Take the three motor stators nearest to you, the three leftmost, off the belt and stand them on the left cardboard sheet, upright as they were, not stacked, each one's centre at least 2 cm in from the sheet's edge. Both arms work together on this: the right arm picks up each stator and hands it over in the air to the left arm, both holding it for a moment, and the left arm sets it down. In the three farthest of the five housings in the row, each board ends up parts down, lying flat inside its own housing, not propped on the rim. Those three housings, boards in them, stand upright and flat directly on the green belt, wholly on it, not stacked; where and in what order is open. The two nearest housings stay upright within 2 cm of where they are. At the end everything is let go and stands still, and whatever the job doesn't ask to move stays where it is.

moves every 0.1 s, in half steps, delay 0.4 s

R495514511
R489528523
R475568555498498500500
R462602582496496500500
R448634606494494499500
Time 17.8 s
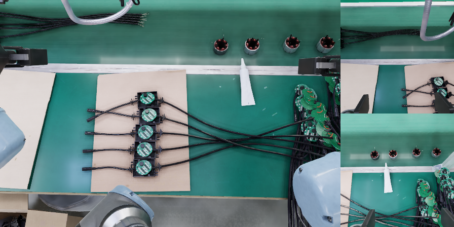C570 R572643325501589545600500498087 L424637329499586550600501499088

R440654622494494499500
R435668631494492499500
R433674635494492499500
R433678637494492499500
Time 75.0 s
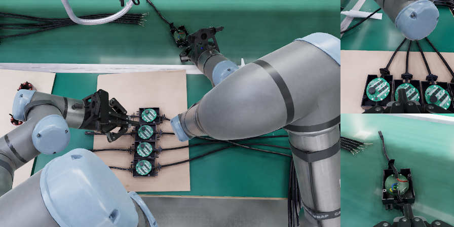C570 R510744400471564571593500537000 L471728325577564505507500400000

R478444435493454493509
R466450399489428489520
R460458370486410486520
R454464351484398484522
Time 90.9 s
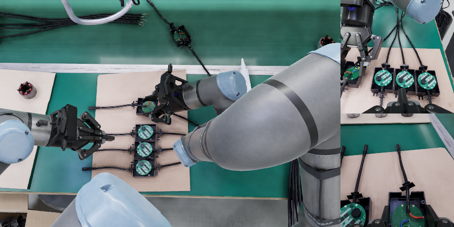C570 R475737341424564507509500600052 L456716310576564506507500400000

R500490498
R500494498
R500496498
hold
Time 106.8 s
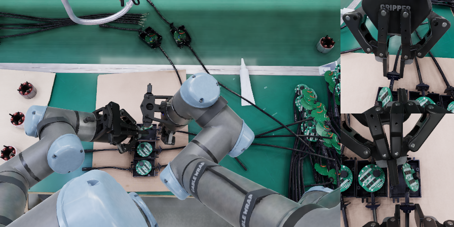C570 R488734322469595501503499600023 L478730318576565508511500401000

L508512531
L511516528
L514520520
L514524514
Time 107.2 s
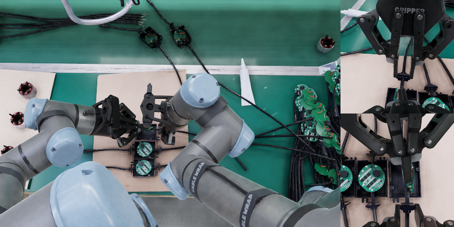C570 R488734322469595501503499600023 L477730323576564508511500401000

L515524508
L514524504
L506506501
L496490498
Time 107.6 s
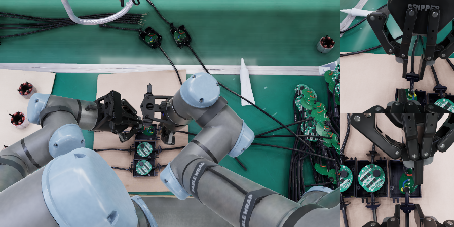C570 R488734322469595501503499600023 L478731326576564508511500401000

L481470492
L467454488
L462454485
L464458483
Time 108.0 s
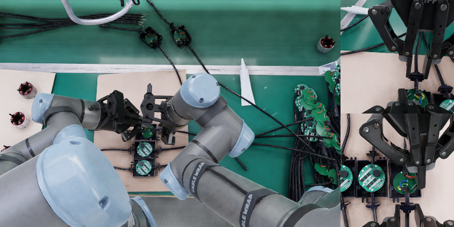C570 R488734322469595501503499600023 L479734327576565508511500401000

L473470487
L483480492
L491490495
L496494498
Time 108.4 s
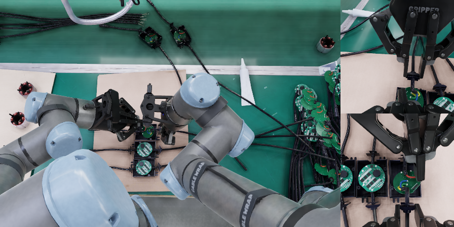C570 R488734322469595501503499600023 L476729326576564508511500401000

hold
hold
hold
hold
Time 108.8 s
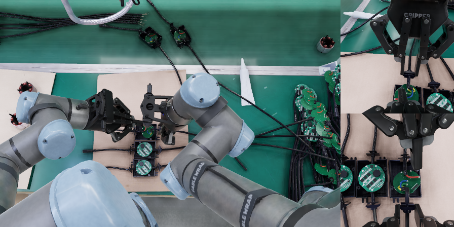C570 R488734322469595501503499600023 L474726325576564508511500401000

hold
R500512498 L508514499
R500526498 L516528500500504500500
R500536498 L522544499500506500500
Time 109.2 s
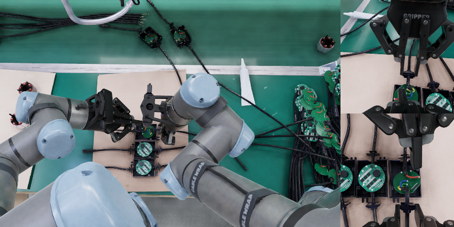C570 R488734322469595501503499600023 L474726325576564508511500401000

R500544496 L531556498500508500500
R500542496 L528556499500508500500
R500540496 L524554499
R502528498 L518548498
R502520498 L514544498
R502512502 L512532503
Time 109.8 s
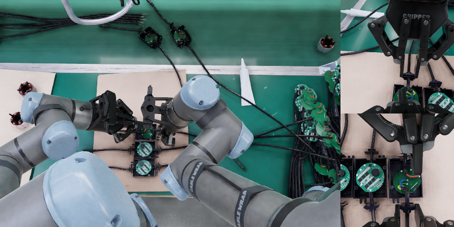C570 R488737321468595502503499600023 L475730325576565507509500400000

R501508504 L509520509
R502504516 L507512523
R502502529 L506506533
R501502536 L503504541
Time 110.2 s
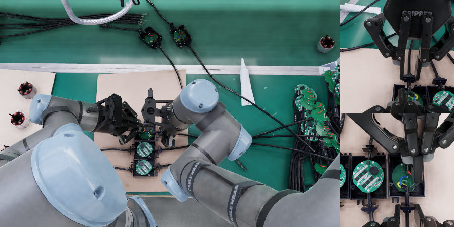C570 R488741321468595502502499600023 L478736325576565505507500400000

R501502540 L503502543
R502502532 L502502532
R501502522 L503500523
R502502512500500498514 L497488510
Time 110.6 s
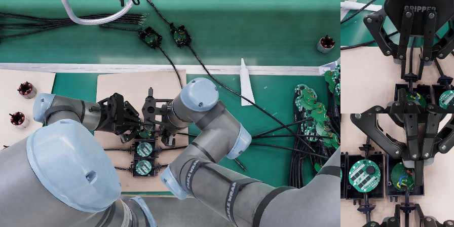C570 R488741323468595502503499600023 L478738327576565505507500400000

R501502506500500498510 L492474501
R506488503500500498511 L475454489
R510472501500500500511 L456438478
R508460501500500512517 L424418460
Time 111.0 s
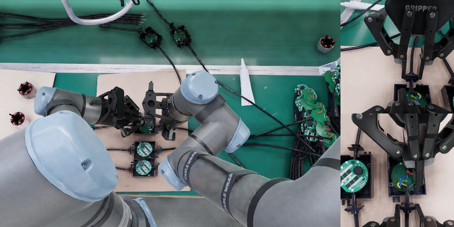C570 R488741327468595502503499600023 L478738331576565505507500400000

R502452502501500526507 L396402445
R492458501502500553522 L371388432
R484468500501500573521 L359380422
R480476501502500583525 L351376417
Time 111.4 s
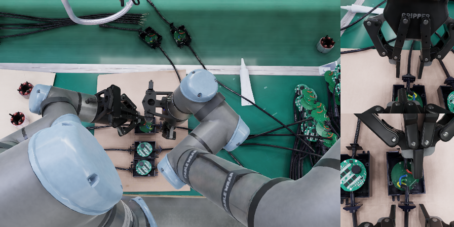C570 R489740327469595501502499600034 L476733330576565505507500400000

R478484499502500585523 L350374413
R482486498503498569517 L361382418
R486490496503498555512 L372392426
R493492495502498534507 L401414441
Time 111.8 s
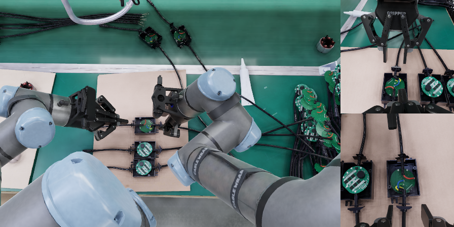C570 R488735328452588502503500600046 L461721323576565505507500400000

R497496496501500520500 L423434454
R499498496500500512500 L451458470
L472476482
L485488490
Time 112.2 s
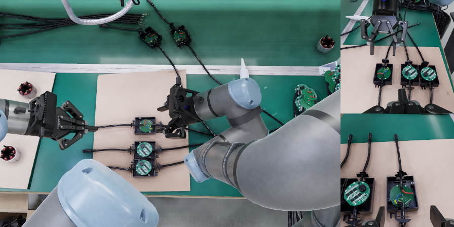C570 R485734329428569502503499600065 L444707314576565505507500400000

L493494495
L496496498
hold
hold
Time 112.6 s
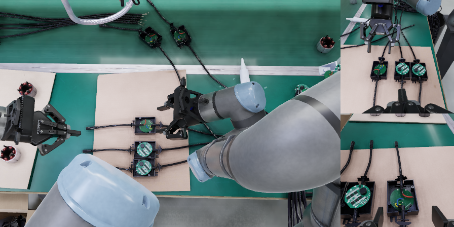C570 R484734328423564503503499600068 L437701309576565505507500400000

hold
hold
hold
R484504500500498498500
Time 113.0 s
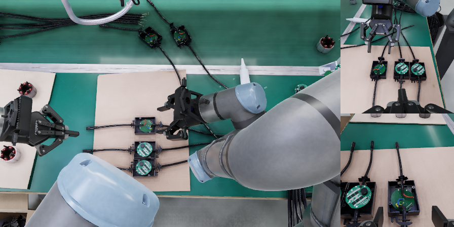C570 R484734328423564503503499600068 L436700309576565505507500400000

R468506498500494498500
R448516498500492500500
R434524498500490500500
R436534498500492500500
R440542499
R456540499
R470536500
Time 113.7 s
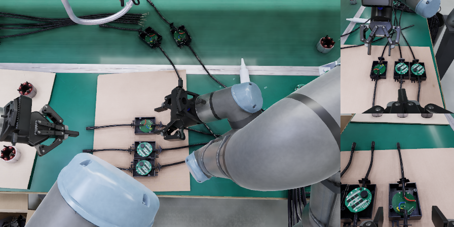C570 R482734328423564501501499600068 L436700309576565505507500400000

R482526500500498500491
R490516501500500500491
R494508501500500500460
R498504502500500500460
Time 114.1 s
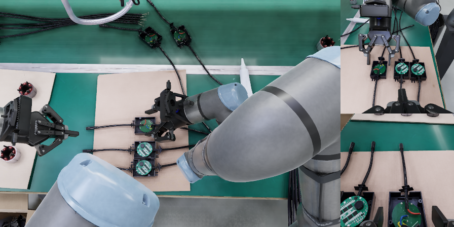C570 R475739327423564499498499600068 L436700309576565505507500400000

R498502502500500500460
R498500502500500500460
R498488500500500500460
R498476500500500500460
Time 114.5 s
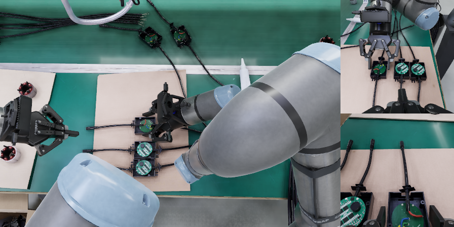C570 R473741327423564499498500600060 L436700309576565505507500400000

R500448500500500500460
R500422500
R500420498
R500426498
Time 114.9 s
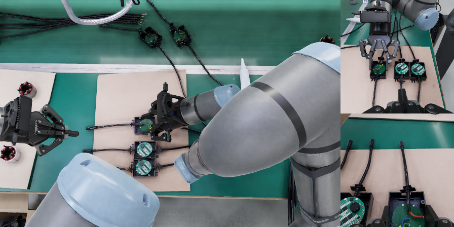C570 R473741327423564499498500600052 L436700309576565505507500400000

R502446498
R502466498
R502480498
R502490498
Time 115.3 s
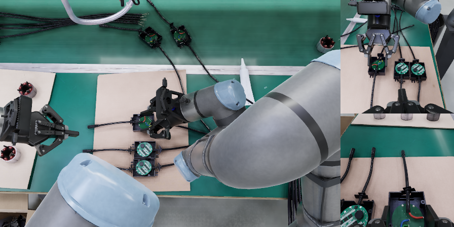C570 R473734328423564499498500600052 L436700309576565505507500400000

R500494498
R500496498
hold
hold
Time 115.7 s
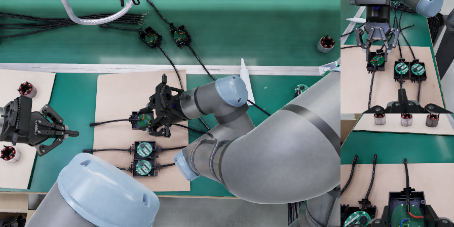C570 R473729327423564499498500600052 L436700309576565505507500400000

hold
hold
hold
R496500520500502500490
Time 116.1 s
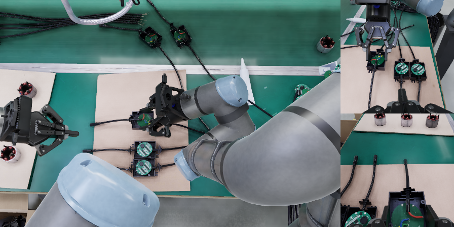C570 R473729327423564499498500600052 L436700309576565505507500400000

R489500537500506500490
R475498586500514500490
R464500627500522500490
R454500662500528500490
R447500685500532500490
R443500698500534500490
R440500706500534500490
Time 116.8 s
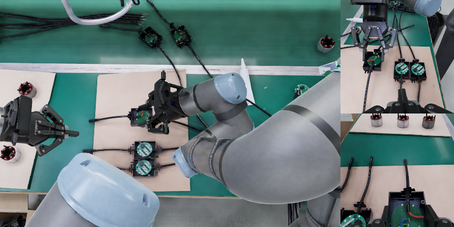C570 R471728331423564501500499600052 L436700309576565505507500400000

R438500708500534500490
R436502710500534500490
R432508707500534500490
R428510707500534500490
